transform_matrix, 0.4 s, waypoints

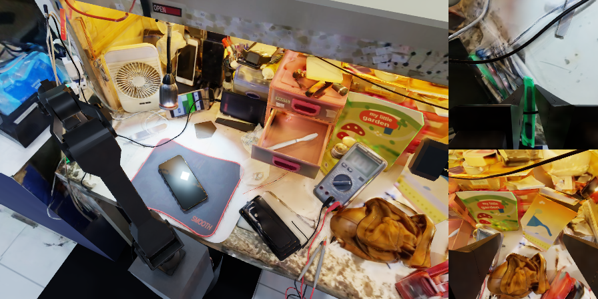R 348 -225 280, 77 1 -63, 2 -100 1, 86. L 162 615 30, 19 18 -97, -38 -89 -24, 10. Camera -95 4 720, 50 30 -81, 49 -87 -2
right matrix: 0.633 0.023 0.773 0.348 0.023 -1.000 0.011 -0.225 0.773 0.011 -0.634 0.280; gripper: 0.086
left matrix: 0.906 -0.378 0.190 0.162 -0.410 -0.895 0.177 0.615 0.103 -0.238 -0.966 0.030; gripper: 0.010

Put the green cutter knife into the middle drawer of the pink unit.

right matrix: 0.632 0.022 0.774 0.348 0.022 -1.000 0.011 -0.225 0.774 0.010 -0.633 0.280
left matrix: 0.762 -0.608 0.225 0.162 -0.640 -0.759 0.119 0.603 0.098 -0.235 -0.967 0.029; gripper: 0.000
